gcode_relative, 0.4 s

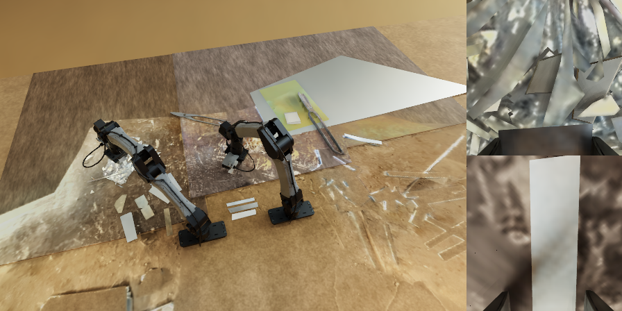R 326 -33 13, 0 0 -100, 66 75 0, 40. L 445 518 67, 17 14 -98, 63 -77 1, 45. Camera -450 184 1130, 58 -15 -80, -24 -97 0

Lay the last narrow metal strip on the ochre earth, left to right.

T1 G91 G1 X-0.5 Y-0.1 Z-1.2 A0.0 B0.0 C0.0 S40.2
T2 G91 G1 X2.2 Y2.1 Z-22.1 A0.0 B-0.2 C0.0 S40.9
